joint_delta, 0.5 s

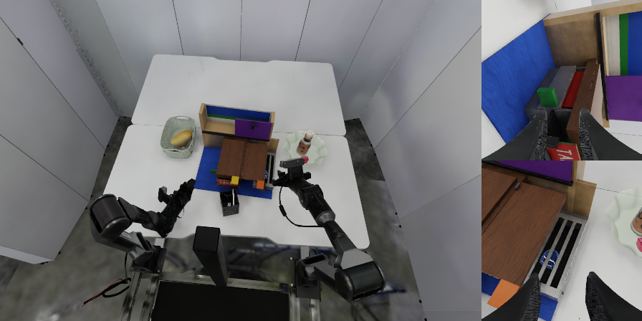R joints 20 68 -43 -1 21 2, 318 -192 230, 72 25 -65, 33 -94 0, 32. L joints -47 86 -7 -34 -60 -72, 274 177 136, 91 -26 -33, 27 -23 93, 23. Camera -158 -44 1065, 52 3 -85, 9 -100 3

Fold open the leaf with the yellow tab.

R500500500500500500501 L606482461756544863501
